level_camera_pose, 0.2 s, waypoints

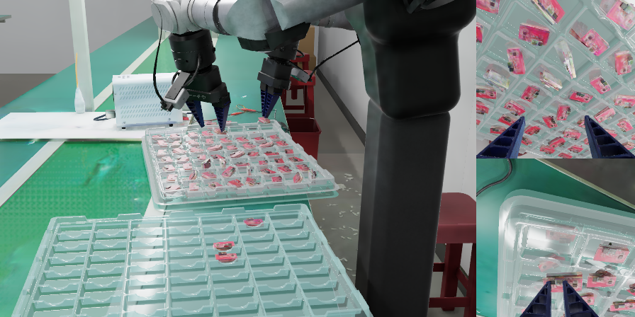R 77 402 1593, -15 99 -1, 44 6 -90, 13. L -61 354 1294, 15 97 21, -80 0 61, 57. Camera 464, 0 32 95, 100 0 0
R519600648485599499544506410013 L485588573515597521420500561057

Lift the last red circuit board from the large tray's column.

R501599617482597483559497419005 L485588574516597521421500561058
